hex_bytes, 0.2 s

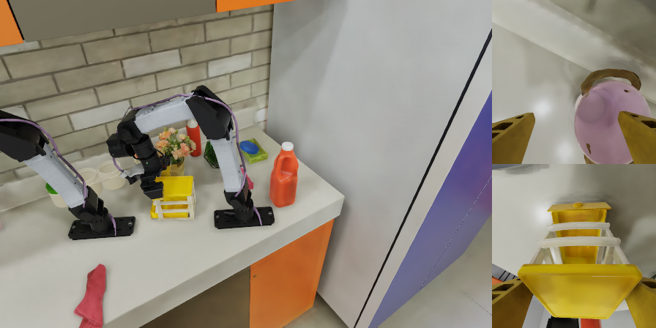R -264 734 786, 23 97 -4, -1 5 100, 94. L -860 745 658, -36 85 37, 51 -16 85, 94. Camera 848, 0 63 78, 100 -1 0

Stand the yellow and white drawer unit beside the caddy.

7957F76F681F8748100007DE9506E47C878F956000
